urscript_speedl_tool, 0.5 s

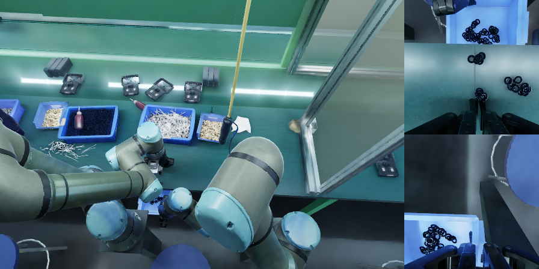R -162 1059 232, -34 94 5, -5 3 -100, 7. L -168 986 416, 0 100 0, -100 0 5, 6. Camera 1002, 1 86 51, 100 -1 0

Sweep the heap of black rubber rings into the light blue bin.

speedl(in_tool([0.000, 0.000, 0.000, 0.00, 0.00, 0.00]), a=5) # right
rq_move(255) # right
speedl(in_tool([0.060, 0.000, 0.000, 0.00, 0.00, 0.00]), a=5) # left
rq_move(236) # left
